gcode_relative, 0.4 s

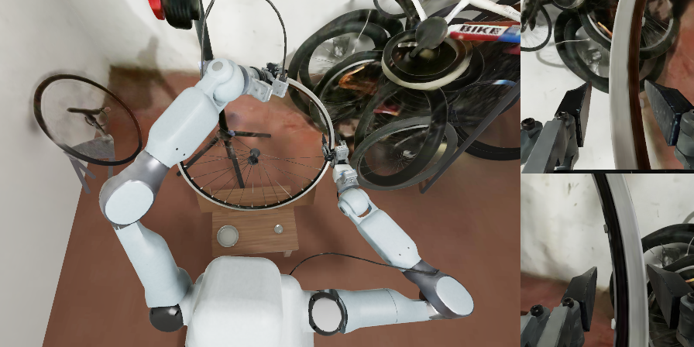R 622 -280 341, 98 22 0, 21 -96 17, 44. L 698 -86 537, 63 -55 -54, -47 28 -84, 44. Camera 69 -32 1130, 42 2 -91, 5 -100 0

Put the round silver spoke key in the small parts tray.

T1 G91 G1 X-8.1 Y-1.5 Z-0.3 A0.0 B0.0 C0.0 S44.6
T2 G91 G1 X-6.2 Y4.5 Z3.9 A0.3 B0.1 C-0.1 S45.3
